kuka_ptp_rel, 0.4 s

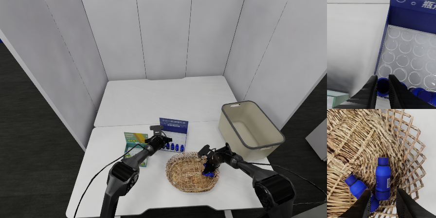R joints 16 97 -52 -5 38 -17, 316 -220 91, 21 4 -98, 62 -78 10, 30. L joints -33 127 -95 35 35 -59, 500 70 105, 61 1 -79, 0 -100 -1, 14. Camera -90 43 994, 70 -1 -72, -5 -100 -3

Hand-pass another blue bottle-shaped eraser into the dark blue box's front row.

R: PTP_REL {A1 -0.42, A2 5.58, A3 1.51, A4 -0.97, A5 -7.11, A6 0.84}
R: GRIP(29.6)
L: PTP_REL {A1 -0.13, A2 0.90, A3 0.58, A4 1.50, A5 -1.03, A6 -1.87}
L: GRIP(0.0)
